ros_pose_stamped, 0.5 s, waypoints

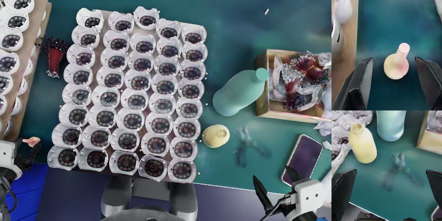R 161 -275 159, 75 32 -58, 37 -93 -3, 82. L 170 361 27, 79 -5 -61, -6 -100 1, 49. Camera 158 14 714, 22 -3 -98, 12 -99 6
right_pose: {position: {x: 0.1612, y: -0.2749, z: 0.1586}, orientation: {x: -0.874, y: -0.162, z: -0.448, w: 0.099}}
right_gripper: {position: 0.0818}
left_pose: {position: {x: 0.1695, y: 0.3613, z: 0.0273}, orientation: {x: 0.898, y: -0.023, z: 0.439, w: 0.015}}
left_gripper: {position: 0.0488}

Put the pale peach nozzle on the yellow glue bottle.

left_pose: {position: {x: 0.1718, y: 0.3595, z: 0.0153}, orientation: {x: 0.899, y: -0.031, z: 0.436, w: 0.023}}
left_gripper: {position: 0.0478}
